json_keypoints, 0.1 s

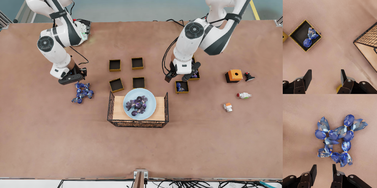R 408 -382 109, -1 0 -100, 31 -95 0, 35. L 440 191 179, 4 -7 -100, 75 -66 8, 62. Camera 825 29 934, -35 -2 -94, 0 100 -2
{"right": {"points": [410.0, -381.8, 229.2, 399.8, -355.8, 109.3, 417.0, -408.0, 109.1]}, "left": {"points": [434.4, 199.1, 299.0, 470.3, 164.0, 182.5, 409.1, 218.3, 176.2]}}

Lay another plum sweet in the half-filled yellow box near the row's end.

{"right": {"points": [408.1, -392.5, 223.4, 394.8, -368.6, 103.4, 420.2, -416.8, 103.4]}, "left": {"points": [447.4, 172.4, 340.9, 488.5, 141.5, 225.1, 422.8, 188.8, 217.7]}}
